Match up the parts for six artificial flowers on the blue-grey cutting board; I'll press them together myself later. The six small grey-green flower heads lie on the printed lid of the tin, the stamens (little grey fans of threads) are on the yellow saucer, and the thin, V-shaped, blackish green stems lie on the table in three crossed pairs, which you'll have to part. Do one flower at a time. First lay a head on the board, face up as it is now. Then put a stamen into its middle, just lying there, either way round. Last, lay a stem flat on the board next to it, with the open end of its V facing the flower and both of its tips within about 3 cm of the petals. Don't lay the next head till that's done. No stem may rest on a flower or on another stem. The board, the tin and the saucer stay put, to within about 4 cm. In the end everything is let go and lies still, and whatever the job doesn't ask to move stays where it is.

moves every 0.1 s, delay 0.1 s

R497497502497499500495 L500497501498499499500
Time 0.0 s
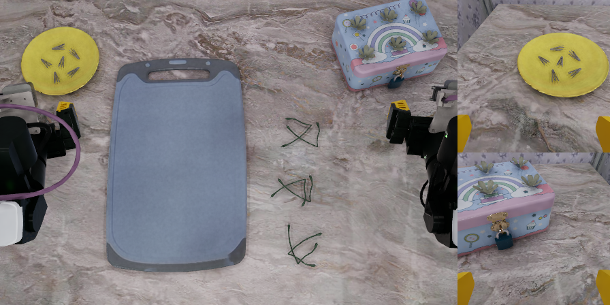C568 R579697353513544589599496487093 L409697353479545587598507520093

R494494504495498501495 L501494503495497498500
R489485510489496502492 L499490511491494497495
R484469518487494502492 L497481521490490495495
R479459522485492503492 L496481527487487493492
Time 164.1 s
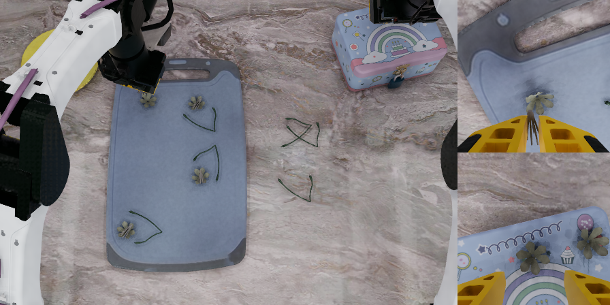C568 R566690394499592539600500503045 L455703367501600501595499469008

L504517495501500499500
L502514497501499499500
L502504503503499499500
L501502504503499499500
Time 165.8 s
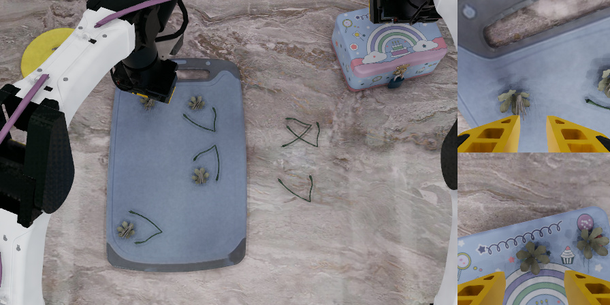C568 R566690394499592539600500503045 L462703363502600503595499468019

L523476478
L520486477499497501500
L521490475499496501500
L525490473500496501500
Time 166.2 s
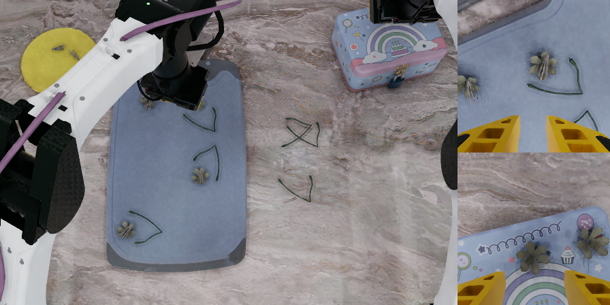C568 R566690394499592539600500503045 L474698357504600505594498466019

L519488478501497501500
L524485480503498500500
L525484481504497499500
L530484480505497499500
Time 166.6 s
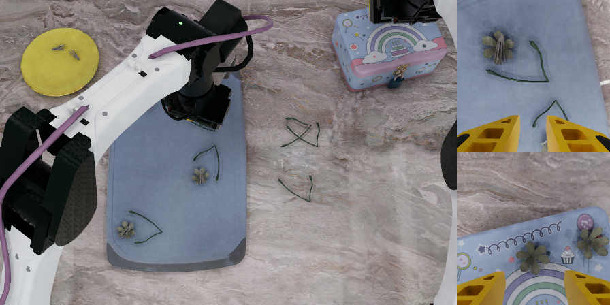C568 R566690394499592539600500503045 L483699349503600503594499467019

L522485486505497499500
L525485485505498498500
L527486485505497498500
L532486484505497498500
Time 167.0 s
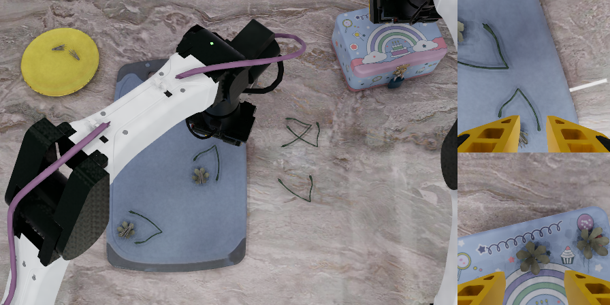C568 R566690394499592539600500503045 L492699342502600504594499467019

L525486490505497498500
L529486489505497498500
L531488490505497498500
L536491487505497498500
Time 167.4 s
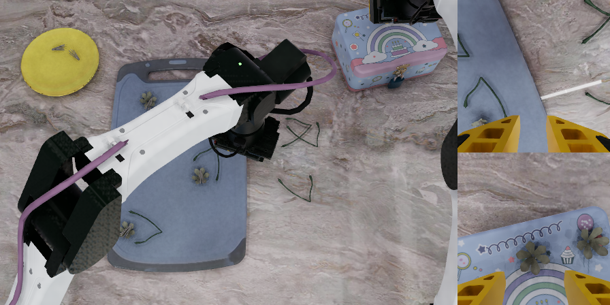C568 R566690394499592539600500503045 L501697335504600507594499467019

L527497490503497500500
L527504487502497501500
L526507486501497503500
L531506483502497503500
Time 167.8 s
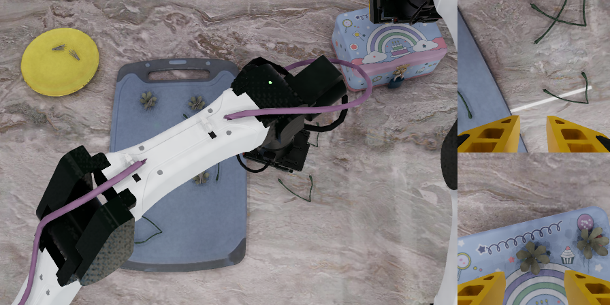C568 R566690394499592539600500503045 L512695331508599511594496467019

L522504487501497503500
L518508486500497503500
L512511489500497504500
L512514492501497504500
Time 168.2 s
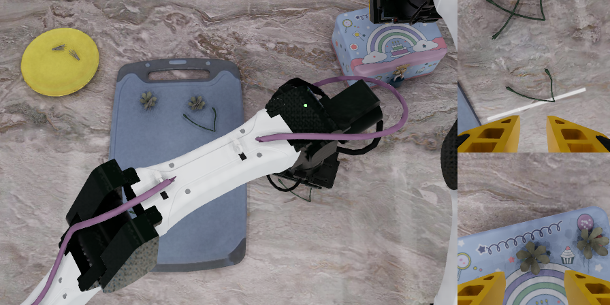C568 R566690394499592539600500503045 L523696325510599513594495467019

L510514494501497504500
L509512493501498504500
L506508496501499503500
L502508499501499503500
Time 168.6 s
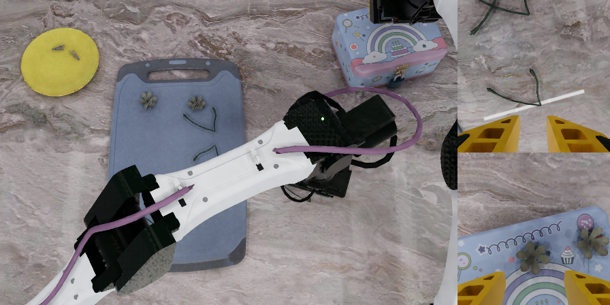C568 R566690394499592539600500503045 L527700322509599514595496469019

L500509502501498503500
L500512503501498503500
L501514502501499503500
L502514502
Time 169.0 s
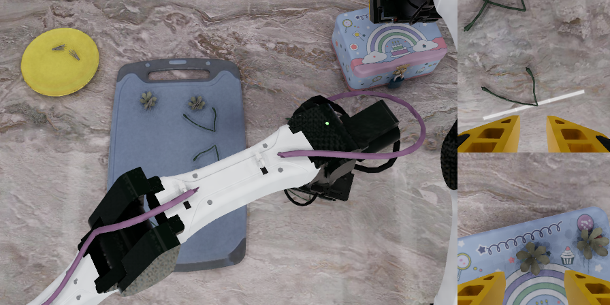C568 R566690394499592539600500503045 L527701322508599514595497470019

L502514502
L501512502
L501510503
L500509502
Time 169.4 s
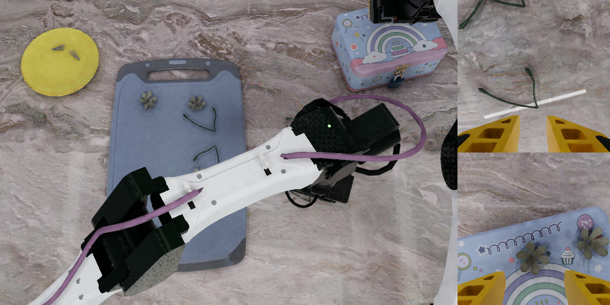C568 R566690394499592540600500503045 L528703321507599513595498470019

L500509502
L500509502
L499509502
L500508502
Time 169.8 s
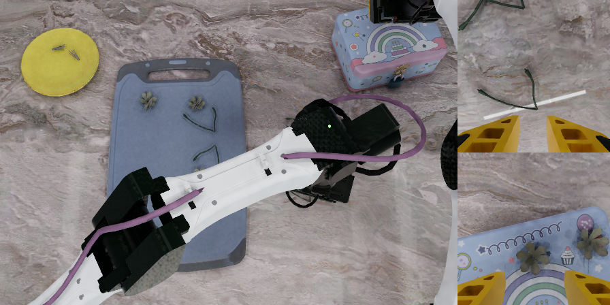C568 R566690394499592540600500503045 L528703322506599514595498470019

L500505501
hold
L501498501
L501497501
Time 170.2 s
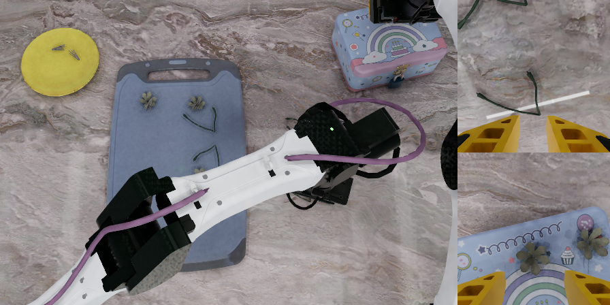C568 R566690394499592540600500503045 L527706322504599514595500470019

L501497501
L501498501
L501497501
L501498501
L501498501
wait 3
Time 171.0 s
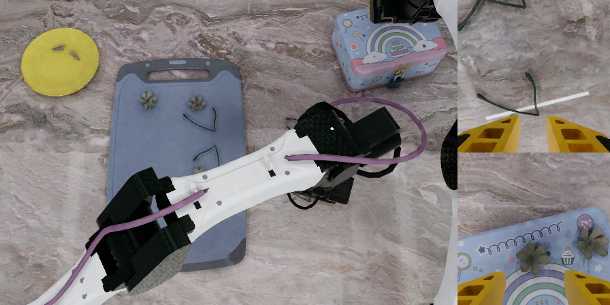C568 R566690394499592540600500503045 L528705322505599514595500470019

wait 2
L502504503500499499500
L504509506501499498500
L504514507
L504519507
L500523504
L497525502499499502500
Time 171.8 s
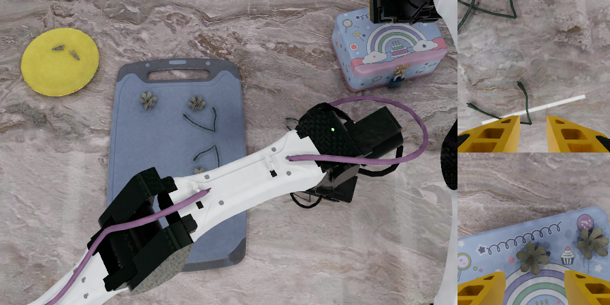C568 R566690394499592540600500503045 L530707323508598516595497470019

L495523500498499503500
L495520501
L496517502
L496515502
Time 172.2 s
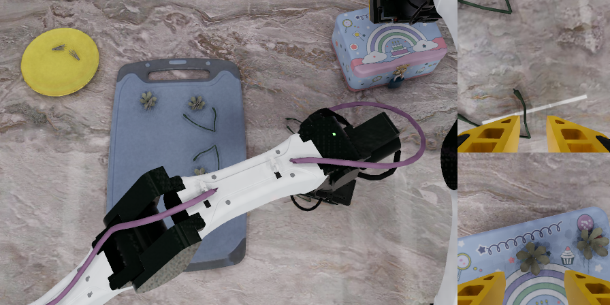C568 R566690394499592540600500503045 L530711323507599516595498470019

L495516501
L493517500
L491518499498499503500
L491515499498499503500
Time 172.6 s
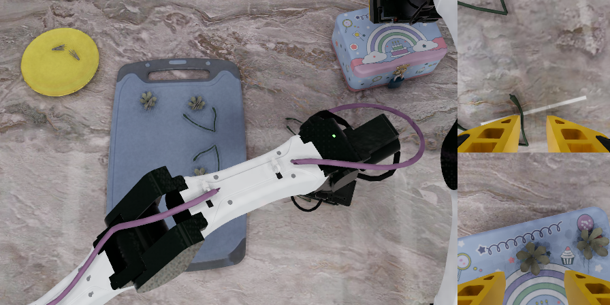C568 R566690394499592539600500503045 L531713324507599516595498470019

L493511500
L494510500
L494511500
L493510500
L493510500
L495507501
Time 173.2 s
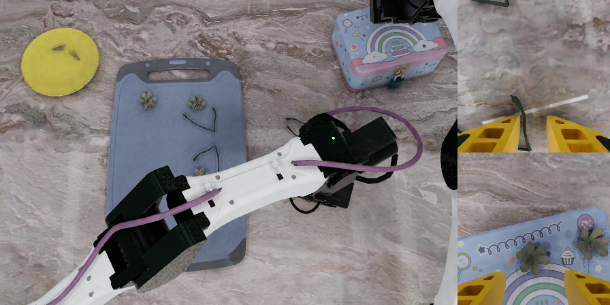C568 R566690394499592539600500503045 L530715323506599515595499470019

L495506501
L496506501
L495506501
L495506501
L495506501
L495506501
L496506501
L495506501
L495506501
L496506501
L496506501499500501495
L496506501499500501495
L496506501499500501492
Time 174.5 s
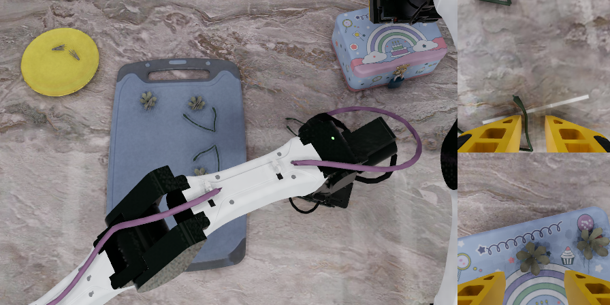C568 R566690394499592539600500503045 L530715323506599515595499470016

L497506500499500501493
L497506500499500501494
L497506499499500501495
L497506498499500501495
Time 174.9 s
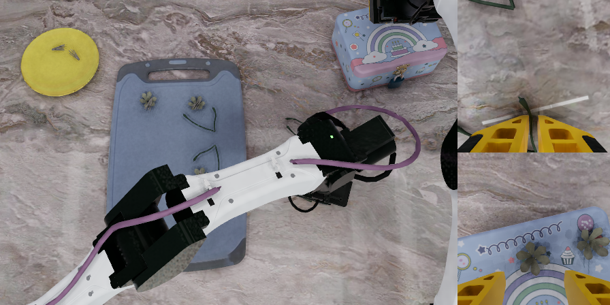C568 R566690394499592539600500503045 L529715324506599515596499470004

L497506498
L497498495
L497489493
L495471492499502502500
L493452492499503501506
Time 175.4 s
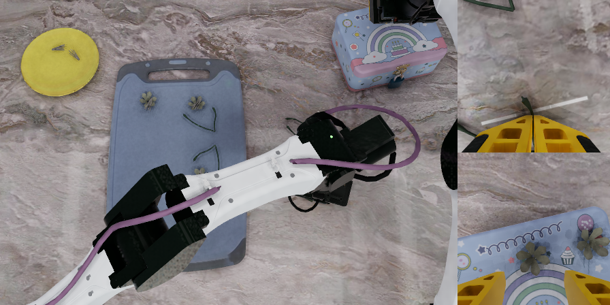C568 R566690394499592539600500503045 L529715324506599515596498471001

L478438499499504501500
L466429507500504499500
L470436507501504498500
L466446509501505497500
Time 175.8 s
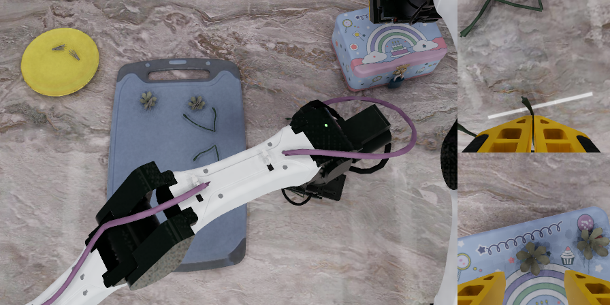C568 R566690394499592539600500503045 L524707326503599514596501471001

L466461507501506497500
L462473506500508498500
L466473513501508496500
L469470519503508493500
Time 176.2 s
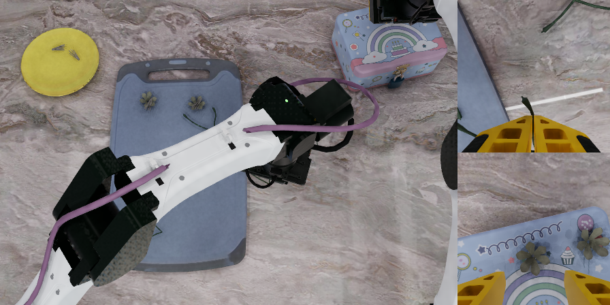C568 R566690394499592539600500503045 L509703329498599511596505471001

L472468520505508492500
L472469518505509491500
L473469518505509491500
L474471519505509492500
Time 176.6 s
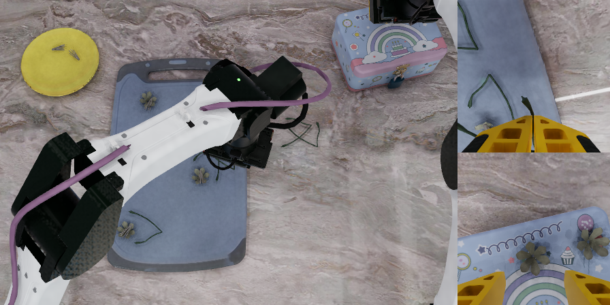C568 R566690394499592539600500503045 L494703335498599510595505470001

L473472520505509492500
L473473520505509493500
L472473519505510493500
L472473519505510493500
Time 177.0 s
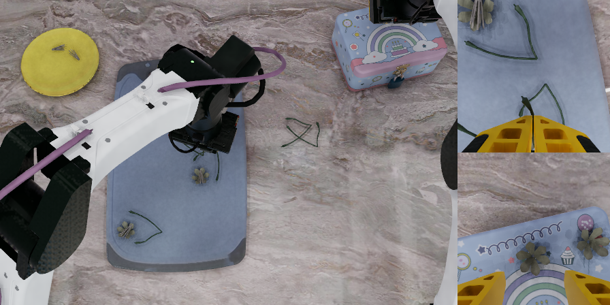C568 R566690394499592539600500503045 L481703342499600510595504469001

L472474519505510493500
L473474519505510493500
L485474513506509493500
L490478511506509494500
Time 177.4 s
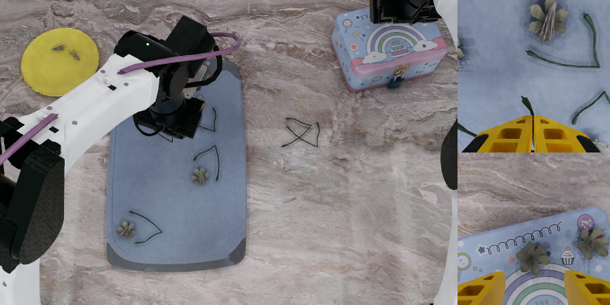C568 R566690394499592539600500503045 L468703348500600509594503467001

L494481510506509494500
L494483512506509494500
L493483512506507494500
L495483511506507494500
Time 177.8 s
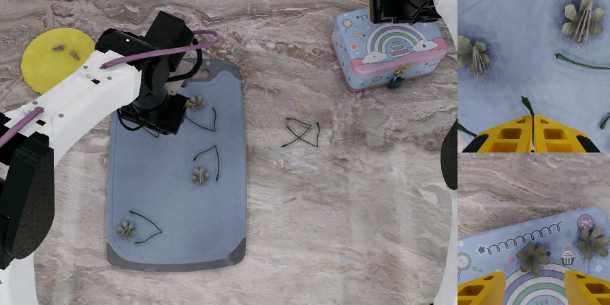C568 R566690394499592539600500503045 L463705350501600509593502464001

L502482508506506494500
L506483506505506494500
L509484506505506494500
L508487506505506495500
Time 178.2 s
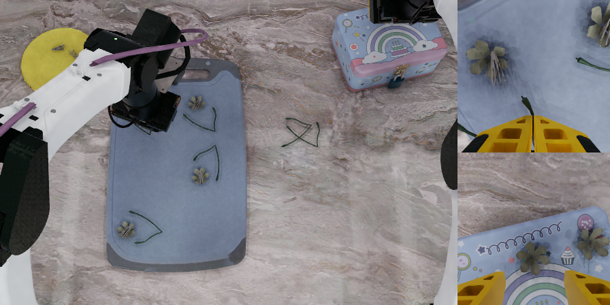C568 R566690394499592539600500503045 L460706352502600510593502463001

L507489505504505495500
L506491505504505495500
L506491505504505496500
L507490504504505496500
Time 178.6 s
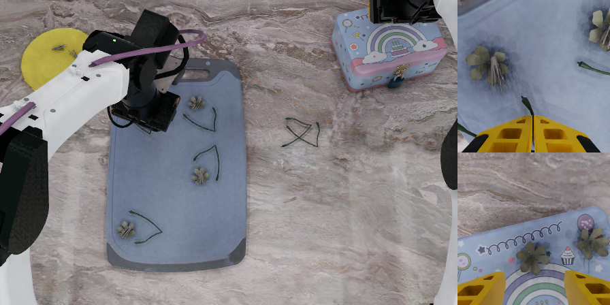C568 R566690394499592539600500503045 L460707353503599511592502462001

L508488504503504496500
L508487503503504496500
L508487503503504496500
L508487503503504496500
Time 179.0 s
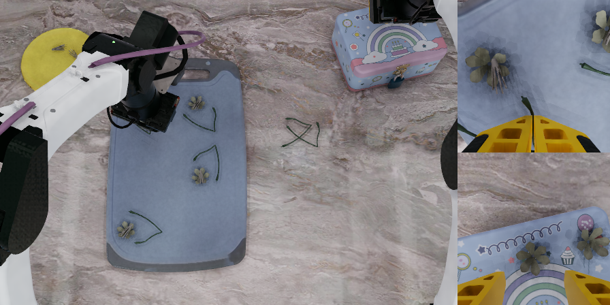C568 R566690394499592539600500503045 L460708353503599511592501461001

L507487503503504496500
L506488503503503497500
L505488503503502498500
L504488503503501498500
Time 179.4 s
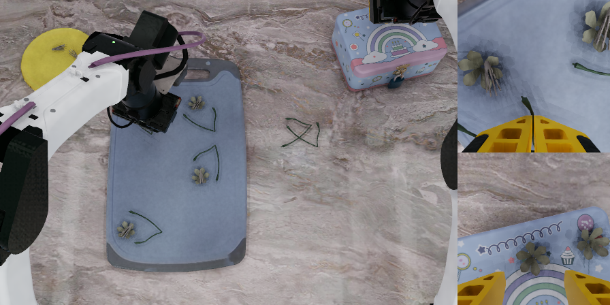C568 R566690394499592539600500503045 L461708353505599511591500459001

L503489503503500498500
L502492503
L501496502
hold
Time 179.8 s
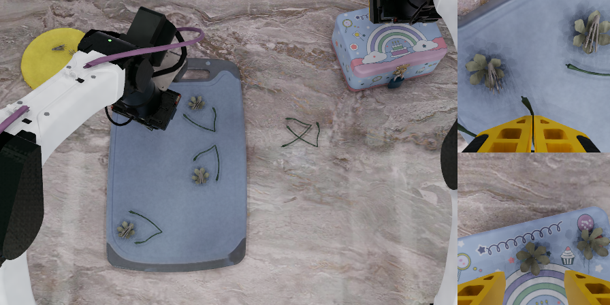C568 R566690394499592539600500503045 L461705353507599513591499458001

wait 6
R498505502 L504505505501499500500
R497508504 L507510509502499499500
R497509504 L506511509
R497511505 L504517506500498500500
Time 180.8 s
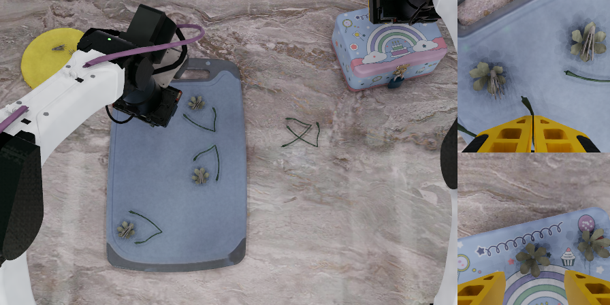C568 R566691395499592539600500503045 L462704355509598516591499458001

R497509506 L502521503498497501500
R497508506 L501525501496497502500
R496508506 L500528499495496502500
R497507506 L499529497495497503500
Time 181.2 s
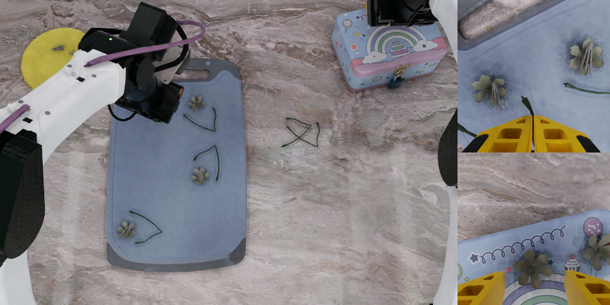C568 R566694396499592539600500503045 L463705357510598518591499459001

R496507506 L499527496495497503500
R496505505 L498526495495498503500
R496503504 L498525494495498503500
R496500503 L498524493495498503500
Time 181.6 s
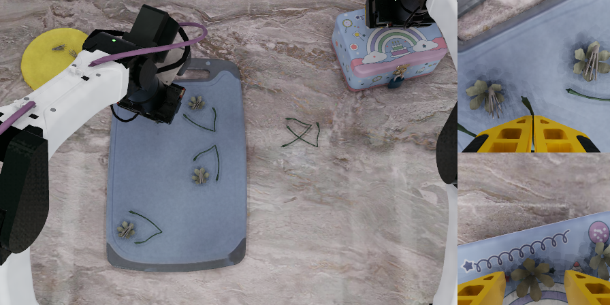C568 R566697396499592538600500503045 L463707358509598518591499459001

R496500503 L497523493495498503500
R496501502 L497523492494498503500
R497501502 L497523492494498503500
R497500502 L497523492494498503500
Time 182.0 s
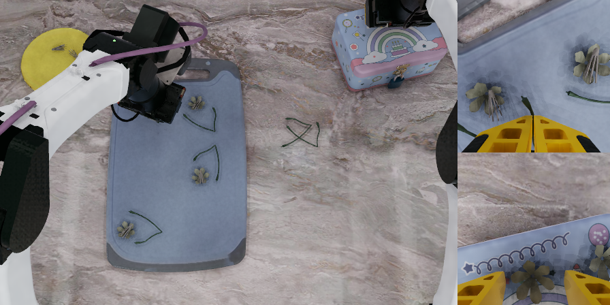C568 R566697397499592539600500503045 L463707358510598518591499460001

R497501501 L497520492495498503500
R498500501 L498512494497499502500
L498506496
L498503497
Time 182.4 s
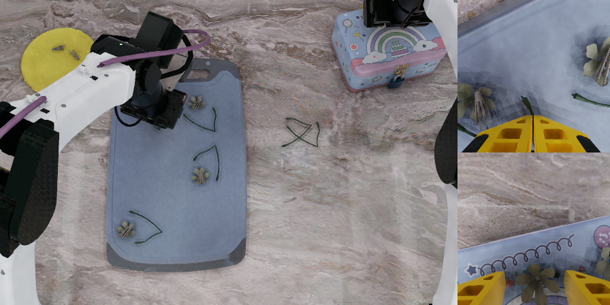C568 R565697397498592539600500503045 L463712357508599514592498461001

L498502498
L498502498
hold
hold
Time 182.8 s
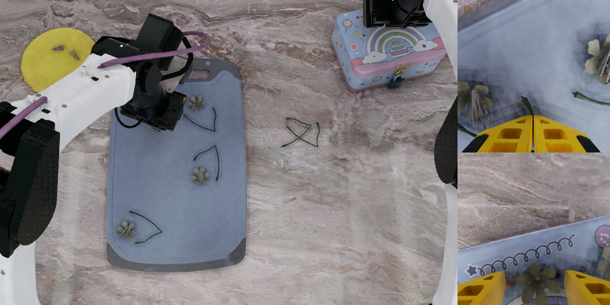C568 R565697397498592539600501503045 L463713356508599514592498461001

hold
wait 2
R500499500500499500495
R500499500500499500495
R501499500500500500492 L500499501500500500514
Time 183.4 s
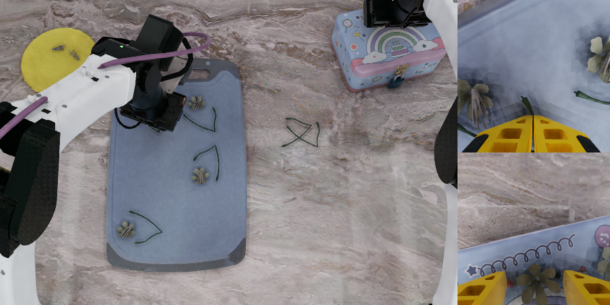C568 R565697397498592539600501503042 L463713356507599514592499461001

R501499500500500500492 L500500500500500500513
R501499500500500500492 L500492499500500500508
R501499500500500500492 L499483499
R501499500500500500495 L495469499500494500500
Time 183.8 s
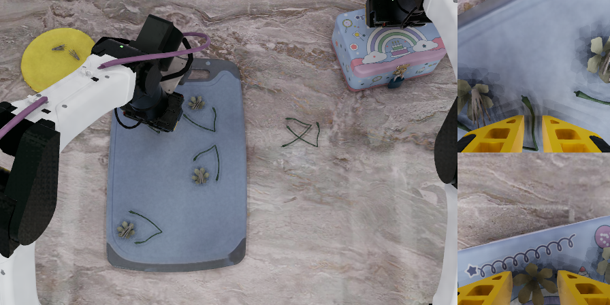C568 R565697397498592539600501503034 L463713356507599514592499461013

R501499500500500500492 L492455501501487500500
R501500500500500500495 L493455502502488499500
R501493497500500500495 L486451508504485499507
R501487494500499500506 L478449512503482499507
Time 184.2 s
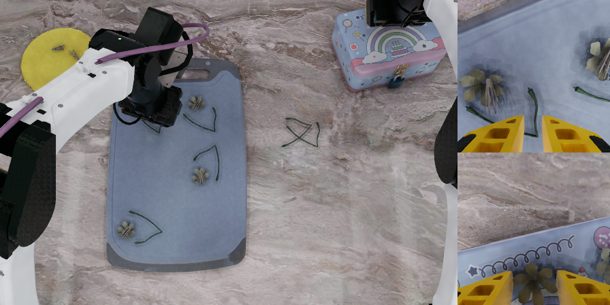C568 R565697397498592539600501503033 L462708356505599513595499468015

R500485493 L476454513503483499500
R500473487 L468461518503481499500
R500460482 L464471518502480500500
R501455481 L468475516502482500500
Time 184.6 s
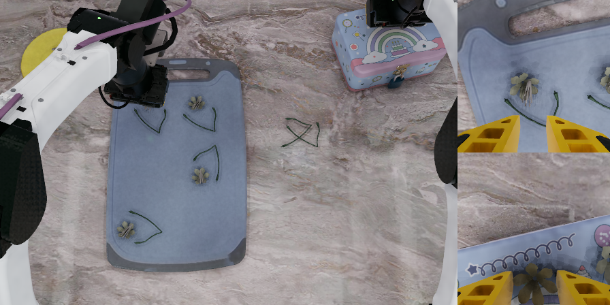C568 R565697396498592538600501503033 L456700362504599516599499484019

R501449482 L467481520502481500500
R501446483503500500500 L465489521500481500500
R500450485503500500500 L469494518499483500500
R500459487 L466498519498482501500
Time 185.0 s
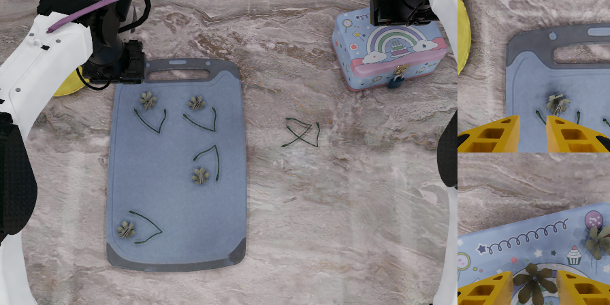C568 R565691394498593537600501503033 L447696369502598521600498502019

R501468488 L464499519498481501500
R501473489 L469497518499483501500
R501473490 L466497519499482501500
R500472491503499500500 L464497519499480501500
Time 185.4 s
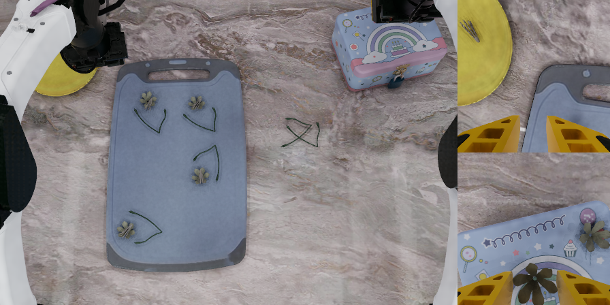C568 R565689393498593536600501503033 L437697377498598522598498519019

R500472491503499500500 L468497517499483501500
R500474493503499500500 L465500516499482501500
R500481495 L466502515498482500500
R500492497 L468503515499482500500
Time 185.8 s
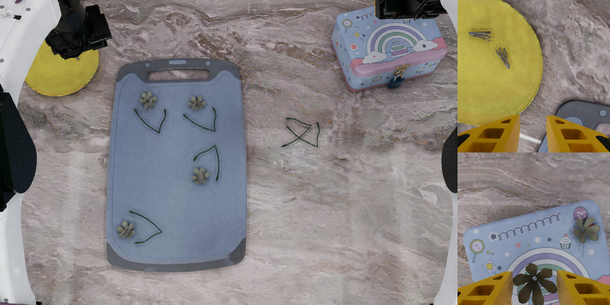C568 R565683391498592539600501503033 L429697385494597523593497535019

R500502498 L473508510498484501500
R500505499 L479510504497486501500
R500505500 L485511502498488501500
R500504500 L487509501498490501500
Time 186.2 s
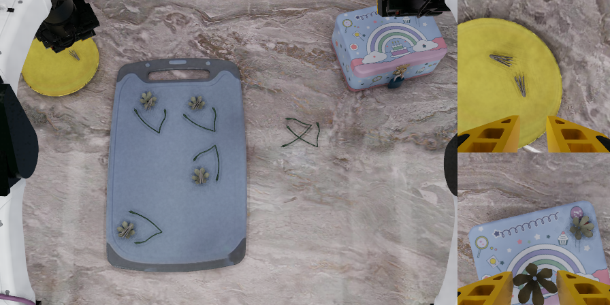C568 R565681391498592539600500503033 L422700390491597522587497548019

R500504500 L487506502499491501500
R500504500 L488505502499492501500
R500504500 L489505502499492501500
R500504500 L490505501499493501500
